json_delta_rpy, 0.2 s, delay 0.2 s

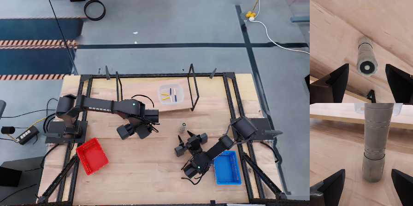R -23 -135 31, 85 41 -32, 43 -90 -1, 54. L -9 109 117, 1 0 -100, -54 84 0, 43. Camera -305 19 1005, 44 0 -90, -2 -100 -1

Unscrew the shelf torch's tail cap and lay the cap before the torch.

{"right": {"position": {"x": -15.9, "y": 50.6, "z": 4.2}, "rotation": {"roll": -0.6, "pitch": 2.4, "yaw": 6.8}, "grip": 0.68}, "left": {"position": {"x": 0.6, "y": 0.1, "z": -0.6}, "grip": 0.00}}
